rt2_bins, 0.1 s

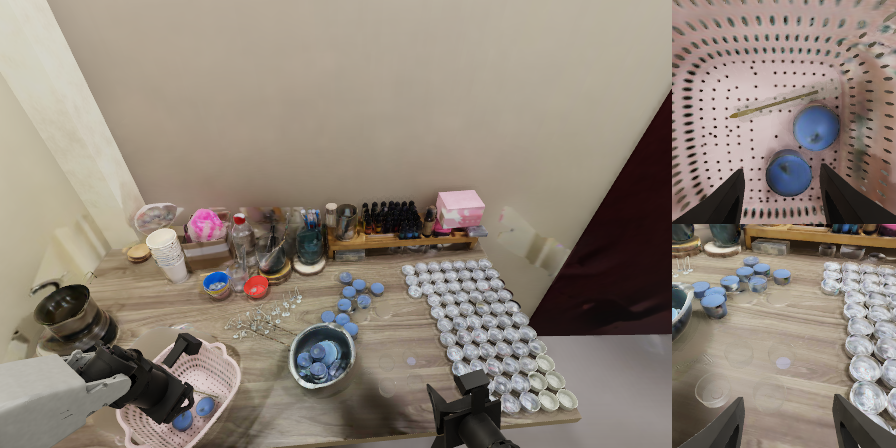R 438 -134 104, 89 25 -38, 27 -96 1, 54. L 433 378 71, 22 -14 -96, -50 -87 1, 47. Base. Camera 156 58 748, 76 1 -64, 0 -100 -2

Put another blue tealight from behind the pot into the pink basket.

0 128 128 128 128 128 128 97 137 124 144 128 121 129 122 128 128 128
